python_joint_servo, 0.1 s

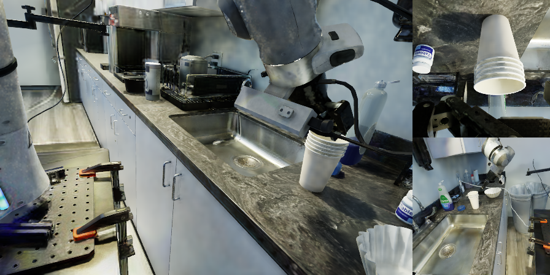R joints 14 9 -33 -132 97 158 -116, 586 -189 171, 69 12 -71, -17 99 0, 88. Camera 175 -487 319, 42 81 -40, 90 -42 11
arm.servo_j([0.249, 0.156, -0.581, -2.312, 1.687, 2.752, -2.027])
arm.gripper.move(0.088)

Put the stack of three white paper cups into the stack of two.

arm.servo_j([0.253, 0.131, -0.581, -2.332, 1.655, 2.762, -2.005])
arm.gripper.move(0.087)
